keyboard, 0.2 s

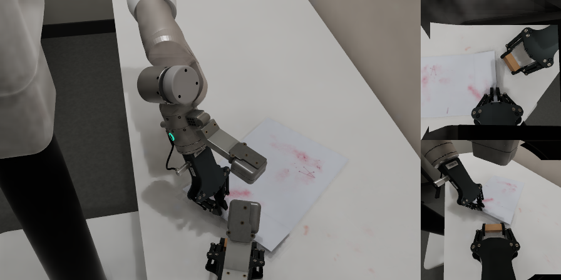R 48 682 419, 13 51 85, 99 0 -15, 44. L 19 689 503, 32 91 -26, -63 -1 -78, 9. Camera 724, 0 71 70, 100 0 0

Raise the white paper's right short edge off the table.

R> x44 L> d6 r22 w8 k2 j2 x9
